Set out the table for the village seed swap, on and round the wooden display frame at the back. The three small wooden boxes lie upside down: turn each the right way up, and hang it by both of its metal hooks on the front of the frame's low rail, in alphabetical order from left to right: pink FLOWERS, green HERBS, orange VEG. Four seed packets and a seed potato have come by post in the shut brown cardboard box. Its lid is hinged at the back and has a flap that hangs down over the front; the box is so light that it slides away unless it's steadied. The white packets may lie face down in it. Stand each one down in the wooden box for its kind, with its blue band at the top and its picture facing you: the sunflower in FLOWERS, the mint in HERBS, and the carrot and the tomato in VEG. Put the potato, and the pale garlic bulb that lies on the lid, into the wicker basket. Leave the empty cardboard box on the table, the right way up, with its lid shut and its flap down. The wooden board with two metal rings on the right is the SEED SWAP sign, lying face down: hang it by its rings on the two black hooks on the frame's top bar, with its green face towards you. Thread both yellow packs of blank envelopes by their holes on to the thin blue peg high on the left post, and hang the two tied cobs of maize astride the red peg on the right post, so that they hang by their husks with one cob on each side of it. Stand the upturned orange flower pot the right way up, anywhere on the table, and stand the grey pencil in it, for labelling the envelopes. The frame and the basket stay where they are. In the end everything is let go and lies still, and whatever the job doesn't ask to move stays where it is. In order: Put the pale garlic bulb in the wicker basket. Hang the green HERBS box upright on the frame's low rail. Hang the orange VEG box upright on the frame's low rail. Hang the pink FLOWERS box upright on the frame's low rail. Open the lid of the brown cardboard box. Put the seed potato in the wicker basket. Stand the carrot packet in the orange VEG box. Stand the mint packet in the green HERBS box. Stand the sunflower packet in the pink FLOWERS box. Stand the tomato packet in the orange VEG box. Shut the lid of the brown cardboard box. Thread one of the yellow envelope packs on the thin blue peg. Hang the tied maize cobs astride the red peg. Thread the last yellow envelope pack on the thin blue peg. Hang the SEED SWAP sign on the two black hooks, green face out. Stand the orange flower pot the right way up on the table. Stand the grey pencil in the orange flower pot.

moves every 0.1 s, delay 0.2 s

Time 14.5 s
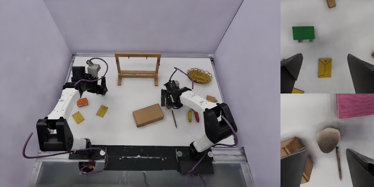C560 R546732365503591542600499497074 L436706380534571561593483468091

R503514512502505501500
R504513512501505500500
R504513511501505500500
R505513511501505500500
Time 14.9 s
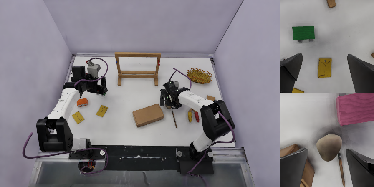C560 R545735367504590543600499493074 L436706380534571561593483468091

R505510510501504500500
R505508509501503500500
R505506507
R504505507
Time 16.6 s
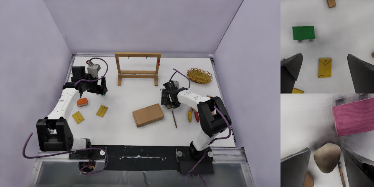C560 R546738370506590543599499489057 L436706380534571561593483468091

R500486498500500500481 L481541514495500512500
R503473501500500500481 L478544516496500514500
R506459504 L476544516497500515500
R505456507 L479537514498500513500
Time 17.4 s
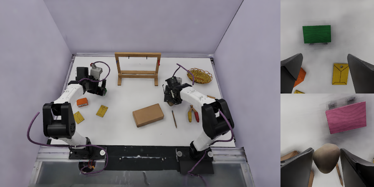C560 R550730373508590543599498485050 L429721386523580555595494468091

R523482532500495501490 L493515502499500505500
R523484532500494501490 L494514500498500504500
R513486523500494501490 L495512500499500503500
R513486524501494502490 L495512500499499503500
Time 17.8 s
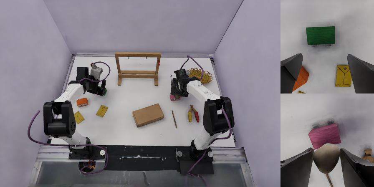C560 R561725383511589545598498481050 L428722387521580556595497468091

R514486526500494502490 L496512500498499503500
R520485533501494502490 L497512498498499503500
R516486527501495502490 L498510497
R515487525501495502490 L499506497
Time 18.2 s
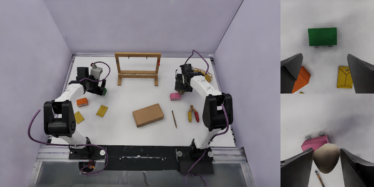C560 R568723391511589545598497481050 L427723388520580556595498469091

R515488526501494502490
R520487534501495502490
R515489527501495502490 L502500499
R516490526501495502490 L502500499
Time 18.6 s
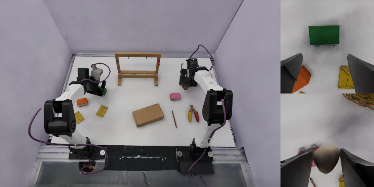C560 R575721399511588545598497481050 L426725387518581555595500469091

R515490526501494502490
R520489534502495502490
R516490527502496502490
R516492525502495502490
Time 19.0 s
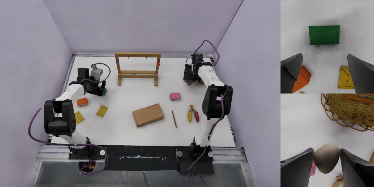C560 R583721408511588546598497481050 L426725387518581555595500469091

R516492525501495502490
R520491534502495502490
R524496537502496502490
R523501532501496502490
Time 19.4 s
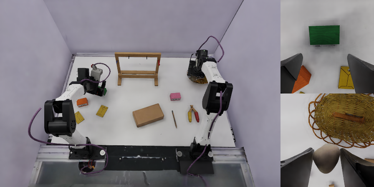C560 R591721416513587547598497480050 L426725387518581555595500469091

R513501522500495502490
R505505515500494502490
R500506512501494503490
R498505512502494503490
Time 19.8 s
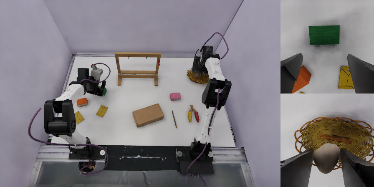C560 R600724426514587547598496478050 L426725387518581555595500469091

R498505512503495503490
R497503511504496502490
R496500512505496502490
R495500512505496502490
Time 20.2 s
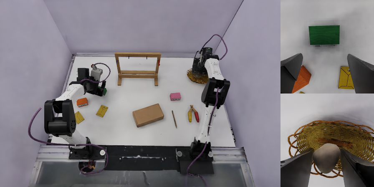C560 R601729427512589545598497480050 L426725387518581555595500469091

R495504510503496502490
R495506508502496502490
R494508507502496502490
R495505507503496502490
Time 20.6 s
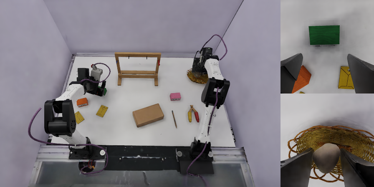C560 R601730429513588547598497480050 L426725387518581555595500469091

R495501507503496502490
R494500506503496502490
R494498505502496502490
R494499505502496502490
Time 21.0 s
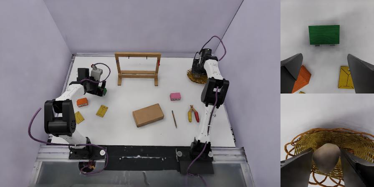C560 R601732429513588547598497480050 L426726387518582555595500469091

R494499504502496502490
R494499504502496502490
R494499504502496502490
R495499502501497502490
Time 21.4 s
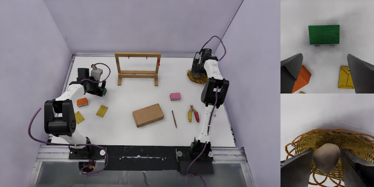C560 R601732430512587548598497480050 L426726387518582555595500469091

R497500501
hold
hold
hold
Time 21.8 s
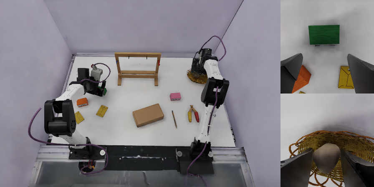C560 R600732430509587549599499483050 L426726387518582555595500469091

hold
R500500500500500499514 L502503506500499500500
R500500500500500499513 L504507511500498499500
R500499499500500499512 L505518520500497500500
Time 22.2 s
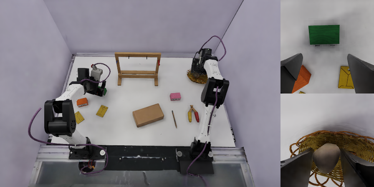C560 R600732430509587549599500483050 L426726387518582555595500469091

L507526528501496500500
L506520528502497500500
R500492498 L503512526504497501500
R500486497 L501504525506497501500
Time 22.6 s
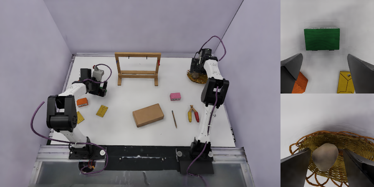C560 R600732430509587549599499483062 L428733388518584551596497471091

R500478496 L500499523507498502500
R499473495 L500499518505498502500
R499467495 L500498514504499502500
R500463497 L499497513504499501500
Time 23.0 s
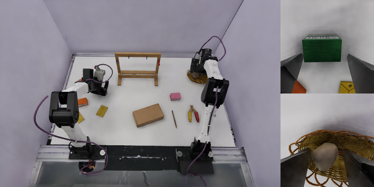C560 R600733430509587548599499483062 L428736392518583552596497472091

R500461499 L499497512504499501500
R500462499503500499500 L499498511503499501500
R500460499504500499500 L500498510503499501500
R500460499504500499500 L500498507
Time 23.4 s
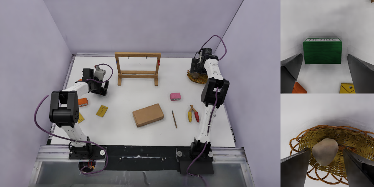C560 R600731428508589546599499484062 L428736393518583554596498472091

R500461498504500499500 L500499503
R500460499504500499500
R500461501505500499500
R500463501505500499500
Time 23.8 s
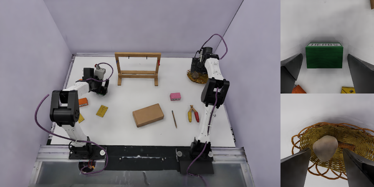C560 R599729428508589545599499484062 L428735395517581556596499472091

R500467500505501499500
R500468500505501499500
R501468501505501499500
R500469501505500499500
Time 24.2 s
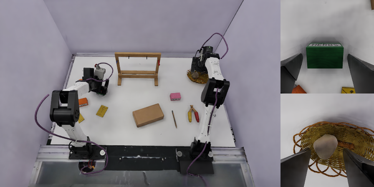C560 R599727428508589545599499484062 L428735395517581556596499472091

R500471501505500499500
R500479502504500499500
R500490501
hold
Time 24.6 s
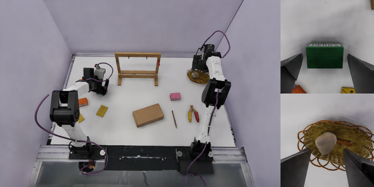C560 R599721428509587548599499484062 L428735395517581556596499472091

R500508499
R499508499
R500508500
R500508500
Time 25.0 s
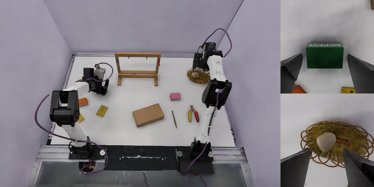C560 R599717428509586550599499484062 L428735395517581556596499472091

R500507500
R500507500
R500507500
R500507500
R500507500
R500507500
R500506500
R500505500
R500503501
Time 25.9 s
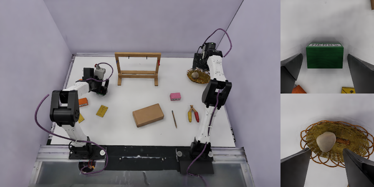C560 R599718428509586550599499484062 L428735395517581556596499472091

hold
hold
hold
hold
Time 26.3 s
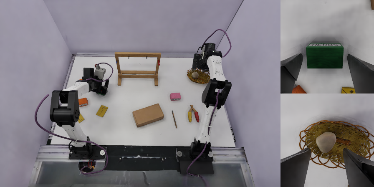C560 R599719428509587549599499484062 L428735395517581556596499472091

R500498501
R494496497499500502500 L500501499499500500460
R488494493498500505500 L500501499499500500460
R477489485495500510500 L500495498499500500470
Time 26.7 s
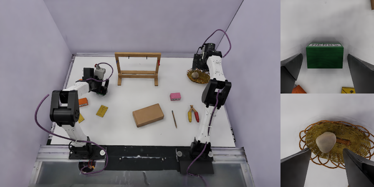C560 R599720428509587549599499484062 L428735395517581556596499472086

R467484478493501514500 L500489498500500500487
R460480475492501516500 L500485497500500500487
R454476472491501518500 L504477494503502500487
R450471470491501519500 L509470492506504499490
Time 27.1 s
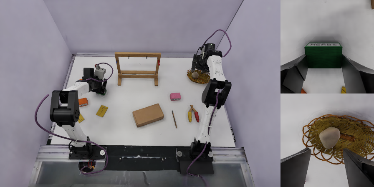C560 R596720425503589545598505483062 L428735395517582555596499472064

R451467469492501519500 L513464493510505498490
R451466467492501520500 L521466491513508497490
R451462466492501520500 L528471490515511497490
R451460466493501520500 L531476492517512496490
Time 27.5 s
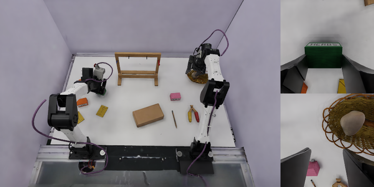C560 R584718419490593536597518482062 L429729392518580557596500471064

R450461464492501520500 L532474495519513496490
R449463463490501520500 L531471499522513496490
R451467462489501520500 L531468501523513496490
R450471460487502520500 L532466501524513496490
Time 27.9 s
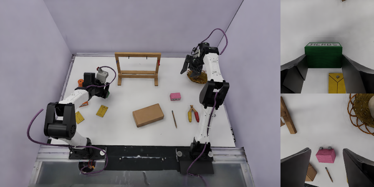C560 R573712413475592531593531481062 L437726385525574562593499463064

R450471459486502520500 L533466500525513495490
R453471460486502519500 L532467500524512495490
R452469461486502518500 L532466499524513495490
R452470460484502518500 L533464500525513495490
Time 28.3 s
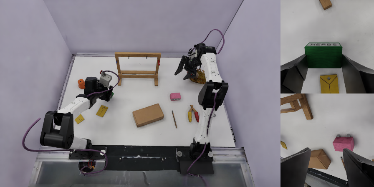C560 R561708405461590522587543476062 L445722382535563570588503453064

R455472461484502517500 L531464499524512495490
R454473459482503516509 L532464497525513495490
R454473458481503516509 L533462496525513495490
R457473461482503515507 L531464497524512495490
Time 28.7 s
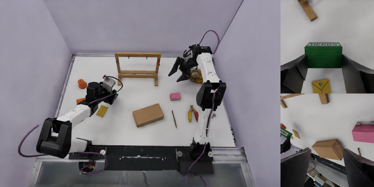C560 R549704399450586512581551470063 L453718378544551574583507445064

R456472460481503515506 L532462496525512495490
R456472460479503515505 L532461495526512494490
R460473461480503513500 L530463495525511495490
R459472460479503514505 L530461494525512494490
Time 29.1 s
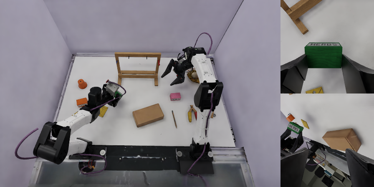C560 R537702392441581502574555462074 L462714375554538575577513438064

R458472459478503514505 L531459493526512494490
R461471462479503513500 L529460493525511494490
R460470462479503514505 L531460491526512494490
R459469461478504514505 L531460490526512493490
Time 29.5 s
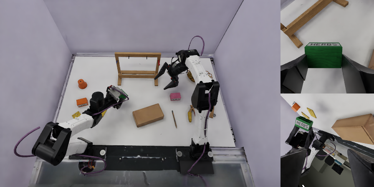C560 R526700384434574490569555452079 L470709371563524574571520432064

R463470463479504513500 L528464491524510494490
R464470468481504513500 L528466489524511494490
R468470473484503513500 L527465489524510494490
R472472476485503512500 L525466489523510493490
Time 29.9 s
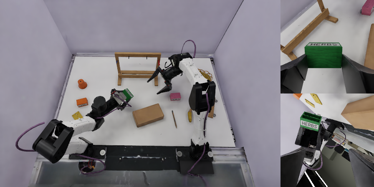C560 R515698376427565479563551442084 L478704367572510569564529429064

R480475480488503510500 L519469492519507494490
R486476484491503508505 L515470493517506494490
R491477487493502507505 L513472493516505495490
R493477488495502506500 L513476492515505496490
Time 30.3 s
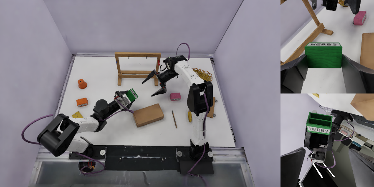C560 R507696371423558474559549436085 L485700364578498563559537428064

R494479487495501505500 L512480493513505496490
R494480486495500505500 L511481494512504496490
R495480486495500505500 L510482494511504496490
R496480486495500505500 L508482494510503497490
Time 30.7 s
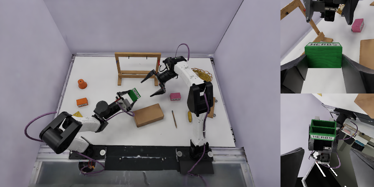C560 R506695371421556474557549434089 L488696363580492559556541429064

R496481487495500504500 L507482495510503497490
R497481487495500504500 L507483495510503497490
R497481487495500504500 L506484496509503497490
R497481487495500504500 L505486497507502497490
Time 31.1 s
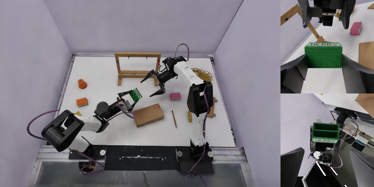C560 R506695371421555474556549434089 L490695362582488556555544429064

R498483488496500503500 L504486498506501497490
R499487490496500502500 L503487498506501497490
R500494494497500501500 L503487498506501497490
R500500498 L502488499506501497490
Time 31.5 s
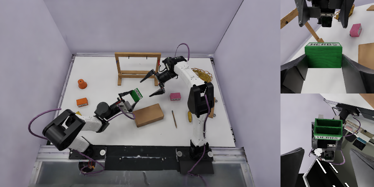C560 R505691369419552473555550433089 L491694361583487555554545429064

R501504500 L502489499505501498490
R500504501 L502492499503500499490
R500504502 L501494500
R500504502 L501496500
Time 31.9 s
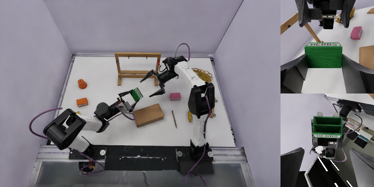C560 R505689368419551472554549432089 L492692361583484554555547430064

R500504502 L499496501
R500504502 L499496502
R500503502 L500496501
R500503502 L500497501
R500503502 L500499502
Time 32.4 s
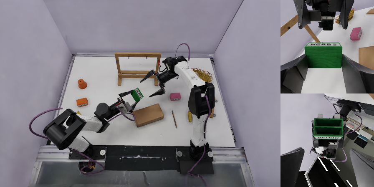C560 R505689368419551472554549432089 L492692360583483553554548431064

R500503502
R500503502 L500502501
R500503501 L499503501
R500503501 L499503501
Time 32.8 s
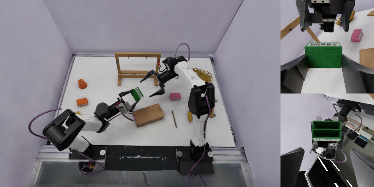C560 R505689368419551472554549432089 L492691360583482553554548431064

R500502501
R500502501
hold
hold
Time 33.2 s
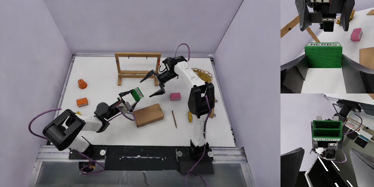C560 R505689368419551471554549432089 L492691360583483553554548431064

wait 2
R496503499
R492505497
R485509495
R482509492
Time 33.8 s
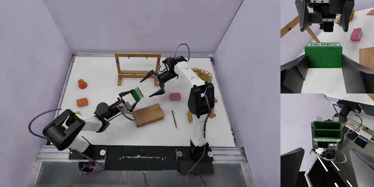C560 R504690368419551472554549432089 L492691360583483553554548431064

R482506493500499500500
R485503495
R488499498
R490500497
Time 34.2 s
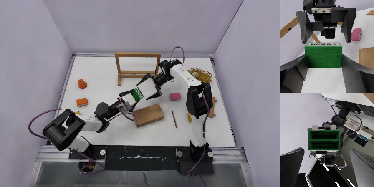C560 R499694366420551469556547432089 L492691360583483553554548431064

R491500497
R491500496501500501500
R493497497
R494497497
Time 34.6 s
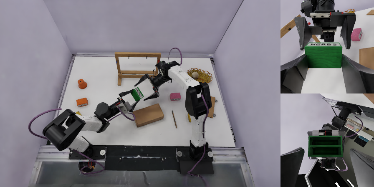C560 R496696365419551469556547432089 L492691360583483553554548431064

R494497496
R496497496
R497495496
R498493498
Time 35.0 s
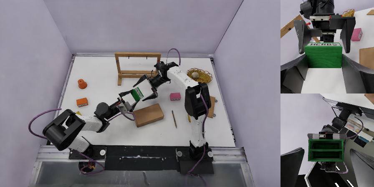C560 R495697365419551469556547432089 L492691360583483553554548431064

R499492498
R500492498
R500493497
R500493497
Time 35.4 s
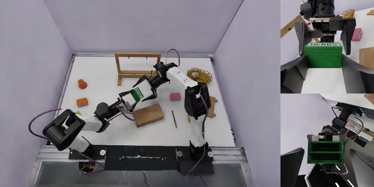C560 R494698365419551469556547431089 L492691360583483553554548431064

R500493497
R500492498
R500494499
R500497500
hold
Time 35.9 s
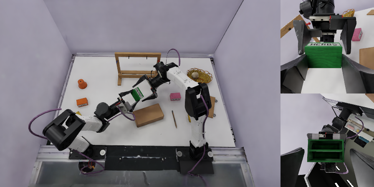C560 R494696364419550470555548432089 L492691360583483553554548431064

hold
hold
R500501500500500500461
R500501500500500500461
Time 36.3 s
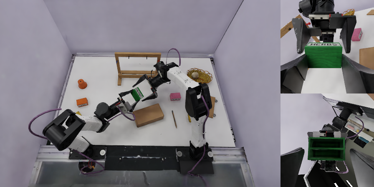C560 R494696364419550470555548432089 L492691360583483553554548431064

R500501500500500500472
R500501500500500500487
R500501500500500500487
R500501500500500500487
